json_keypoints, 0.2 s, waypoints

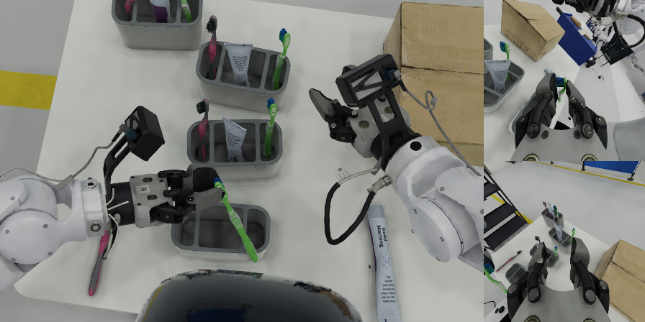R 515 -83 343, 72 59 -35, 61 -79 -8, 42. L 376 57 278, 29 -94 -16, -71 -32 63, 15. Camera 143 -5 1283, 27 3 -96, 11 -99 0
{"right": {"points": [428.5, -154.4, 385.0, 496.4, -58.8, 345.0, 533.9, -107.3, 340.2]}, "left": {"points": [341.6, 170.7, 297.2, 363.7, 51.7, 288.7, 388.7, 63.2, 266.5]}}

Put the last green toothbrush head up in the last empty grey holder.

{"right": {"points": [432.6, -165.8, 372.8, 500.2, -70.1, 332.8, 538.0, -118.3, 328.3]}, "left": {"points": [359.9, 152.1, 321.1, 374.6, 34.9, 297.7, 391.6, 40.5, 288.9]}}
